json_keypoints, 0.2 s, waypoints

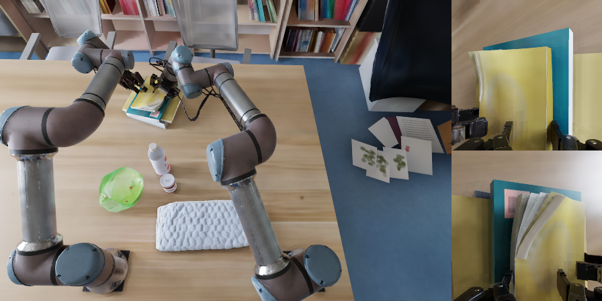R 760 245 108, 14 48 -87, 24 83 50, 56. L 782 337 104, -15 -55 -82, 21 79 -57, 47. Camera -88 -49 1037, 50 -2 -86, 0 -100 2
{"right": {"points": [744.0, 187.2, 212.3, 751.4, 213.2, 89.4, 769.4, 276.2, 127.1]}, "left": {"points": [800.3, 403.3, 202.2, 789.3, 363.8, 84.6, 775.0, 310.6, 122.9]}}

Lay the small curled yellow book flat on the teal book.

{"right": {"points": [740.6, 181.2, 212.4, 748.1, 208.3, 89.9, 765.6, 270.3, 127.4]}, "left": {"points": [801.8, 409.6, 203.1, 790.3, 369.2, 85.9, 776.1, 316.8, 124.1]}}
